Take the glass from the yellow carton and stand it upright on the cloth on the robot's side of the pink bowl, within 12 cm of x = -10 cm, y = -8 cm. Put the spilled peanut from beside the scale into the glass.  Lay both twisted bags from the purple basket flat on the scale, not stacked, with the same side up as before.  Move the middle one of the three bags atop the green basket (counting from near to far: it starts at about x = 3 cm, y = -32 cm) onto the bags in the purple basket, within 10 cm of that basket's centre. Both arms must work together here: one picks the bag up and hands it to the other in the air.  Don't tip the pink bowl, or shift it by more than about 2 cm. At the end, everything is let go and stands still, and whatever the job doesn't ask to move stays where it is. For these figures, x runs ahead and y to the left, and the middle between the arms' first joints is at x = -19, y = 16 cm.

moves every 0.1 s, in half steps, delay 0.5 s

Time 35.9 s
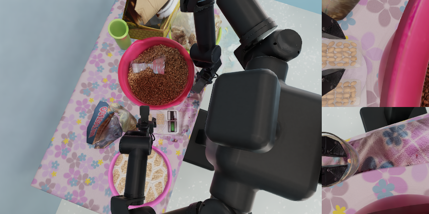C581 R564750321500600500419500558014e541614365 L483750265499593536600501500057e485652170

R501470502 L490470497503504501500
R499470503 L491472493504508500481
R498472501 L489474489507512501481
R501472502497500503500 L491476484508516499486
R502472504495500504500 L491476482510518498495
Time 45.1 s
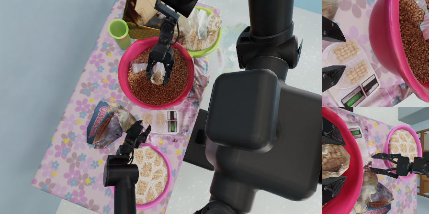C581 R497683301480576439405500530059e540559342 L482730256530578554587501451045e486635151

L484364597546540550500e479486522
L510360582546546548500e479484524
L529368566543548547500e479482524
L543386543538548545500e480482521
L553406524531548539500e482482520
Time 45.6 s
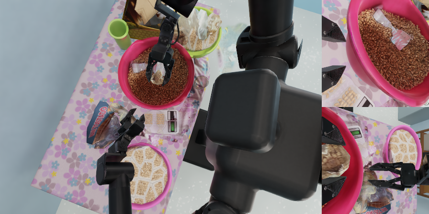C581 R497683301480576439405500530059e540559342 L473712274521568570571538441045e483633153

L551430509524542533500e484484519
L544450502518536527500e487486516
L535466496513528521500e490488513
L519480499507516512500e493492509
L507490501502506506500e497496503
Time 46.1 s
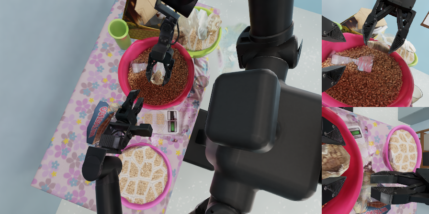C581 R497683301480576439405500530059e540559342 L479683289528550582524579443045e479630158

L502494504
L501496502
hold
hold
hold
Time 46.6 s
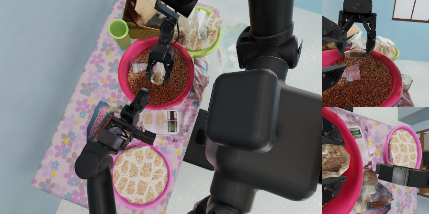C581 R497683301480576439405500530059e540559342 L489672289541547578489588453045e476626161

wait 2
L506506509
L509510518
L515512520
Re514500514 L515514520
Re518502517 L515514520
R498496496 L514514518
L514516518
L514516518498498496500
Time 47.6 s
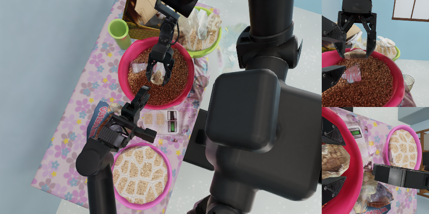C581 R497683301480576439405500530059e540559342 L490672291541547578488588454045e475627163

L515516520
L516516519
Re513502512 L516516517
Re513502512 L514516518
L512516519
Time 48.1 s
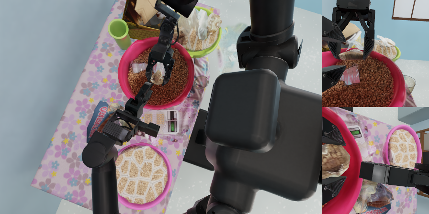C581 R497683301480576439405500531059e542559344 L492675296541547579488588454045e474629167

L513516521
L512516519
L513514516
L511510511
L507510508
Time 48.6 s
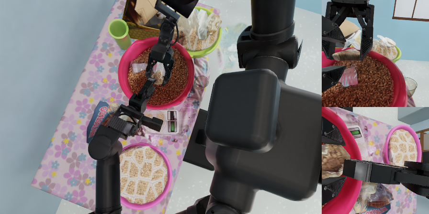C581 R497683301480576439405500531059e543560345 L495678301541547578489588453045e474632171

L506510509
L505508507500500500462
L503506503500500500462
L503504501499500498472
L504500500501500497489
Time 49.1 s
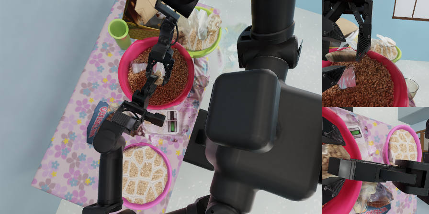C581 R497683301480576439405500531059e543560346 L498681305541547578489588453045e473634174

L504500500501500497490
L503500501501500497490
R500498500500500500523 L503500501500500500491
R500498500500500500523
R501492508500500500519 L500492494
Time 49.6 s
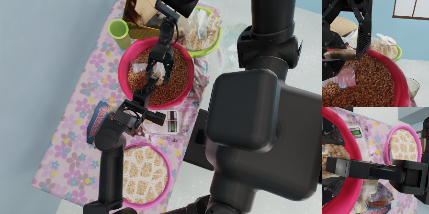C581 R497683301480577439405500531060e543560346 L498682306541547578489588453017e473634176

R504486516502500499507 L494484490
R504482520 L488480487
R504480520 L487478488
R504480520e525490507 L488478486
R504482520e525490507 L488478486
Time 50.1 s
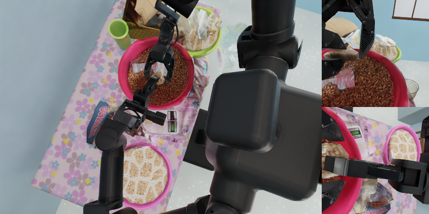C581 R497683301480576438405500530077e544559346 L499681307541546578489588454015e473634175

R502490514 L490486491
R501498508 L492494497
R502500504 L496498500
R502500504 L496500500
R502502504 L496500500
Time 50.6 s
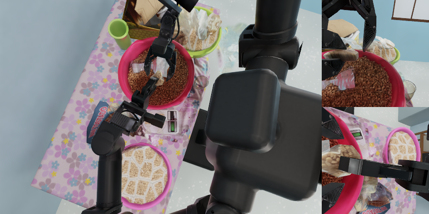C581 R498678304481577439405500530081e548556346 L498677304542546578490588453015e473632173

L495500498
L496500500
L497500499
hold
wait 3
L488506492500498500490e503500492
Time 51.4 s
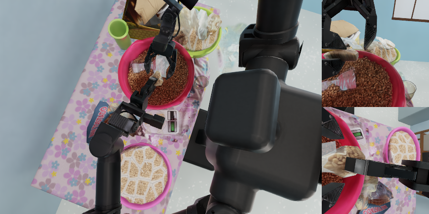C581 R498677305480577439405500530081e550555346 L497675303541547578489588453015e473631172

L454524467503492501490e511498468
L412550428503482503490e522494437
L382578380500474506490e538488409
L376594333498472505490e553482392
L383602288493470503490e568474386
L406602249489470500490e582466384
L440590226486470497490e594460391
L475576223484470493490e600456405
L508554240485472491490e598456421
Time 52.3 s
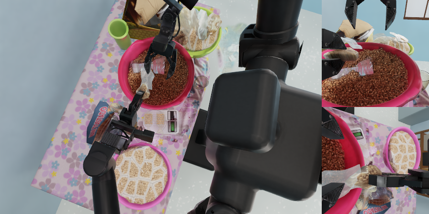C581 R498677305480577439405500530081e550556346 L478685286529545584490589455015e479629158

L529536274487474488490e586458441
L534520329489480489490e568466459
L525508397493488492490e541480479
L512504461498494496490e516492491
L501500493
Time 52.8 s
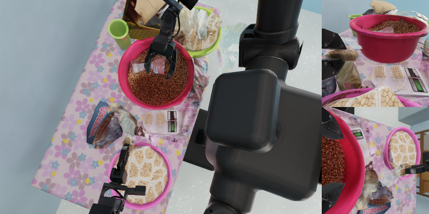C581 R498677305480577439405500530081e550556346 L462706222509553585502585447015e499620133

hold
hold
hold
L504508494499500503490
L506516489499500507490
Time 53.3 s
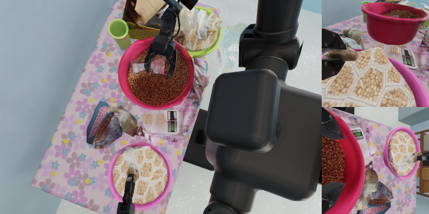C581 R498677305480577439405500530081e550556346 L468710192503557582513581443015e512614124

L510520487499500509490
L511522485499500509490
L510522487499498507490
L511522489498498505490
L511522491498500505490
L510522492
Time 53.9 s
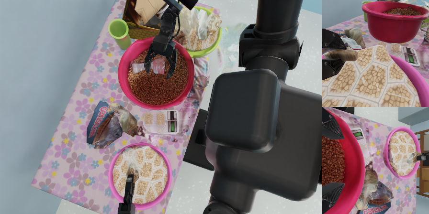C581 R498677305480577439405500530081e550556346 L467711191500558582510581442015e513614124

L509524494
L506526498500500500490
L505522502
L505518502
L503512501500502500526
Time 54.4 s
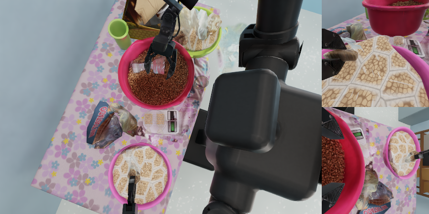C581 R498677305480577439405500530081e550556346 L469717188495559581504581441015e515613123

L504508500500502500526
L505504502500500500520
L503502501500500500508
L504500490
L504498479
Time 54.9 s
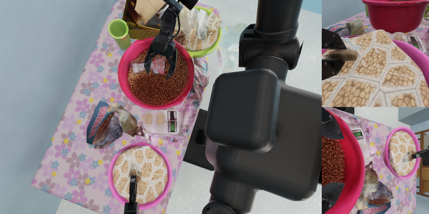C581 R498677305480577439405500530081e550556346 L469721187495559581504581441015e514615124

L503496475
L502494478
L500496485
L498494486
L500492485
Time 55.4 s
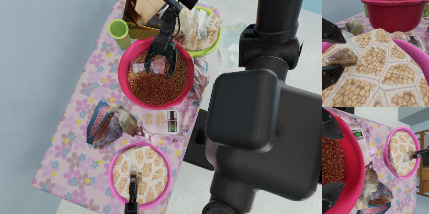C581 R498677306480577439405500530081e550556346 L469721186495559581503581442040e514615124

L498492486
L497488488
L497484488
L496480491
L498476494
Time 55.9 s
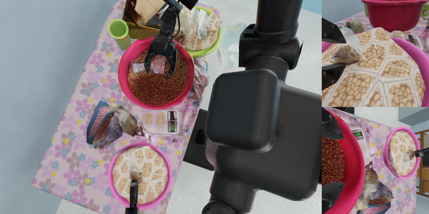C581 R498677306480577439405500530081e550556346 L470721182495559581503581441040e515614123

L497474497
L497474497
L496484500
L496494502
hold
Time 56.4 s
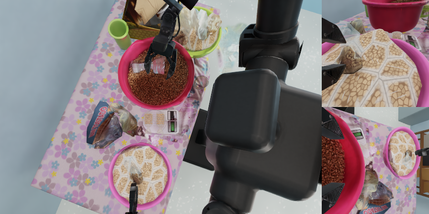C581 R498677306480577439405500530081e550556346 L470717179495559581504581441040e517612123

hold
hold
hold
hold
hold
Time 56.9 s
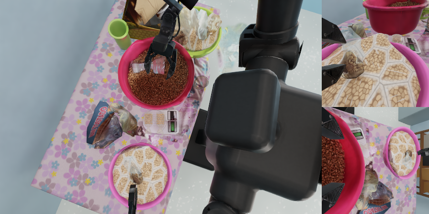C581 R498677306480577439405500530081e550556346 L470714178495559581503581441040e519611122

hold
hold
hold
hold
hold
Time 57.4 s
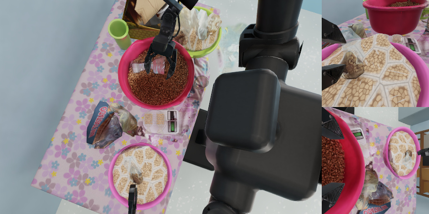C581 R498677306480577439405500530081e550556346 L470713178495559581503581441040e519611122

hold
hold
hold
hold
hold
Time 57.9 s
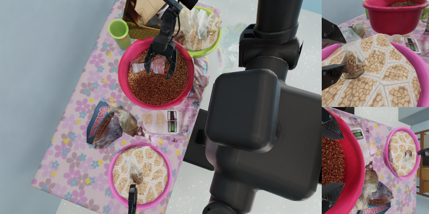C581 R498677306480577439405500530081e550556346 L470713179495559581503581441040e519611122

done
